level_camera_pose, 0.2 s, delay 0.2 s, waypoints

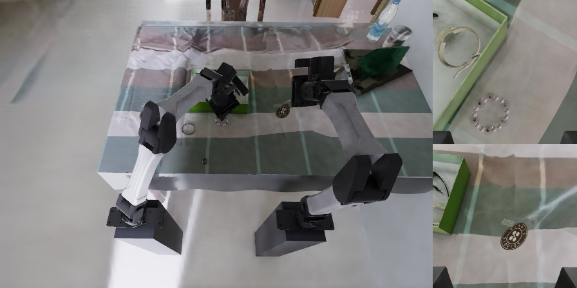R 291 676 551, -6 74 67, 100 0 8, 30. L 11 802 584, 30 93 19, 50 1 -87, 32. Camera 886, 0 87 49, 100 0 0
R573669388494574567600500508030 L503701396530593519550501413032

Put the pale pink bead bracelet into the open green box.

R573669388494574567600500509031 L505712397529594519551501414032
